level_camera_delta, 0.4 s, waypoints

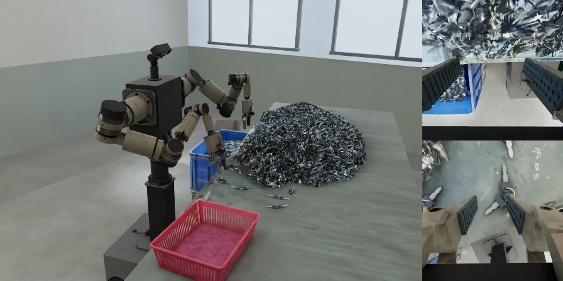R 55 766 1683, 29 94 -18, -67 6 -74, 39. L 223 733 2244, 2 100 -3, -36 -2 -93, 76. Camera 820, 0 34 94, 100 0 0

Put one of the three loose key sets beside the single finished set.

R492495470500495504501
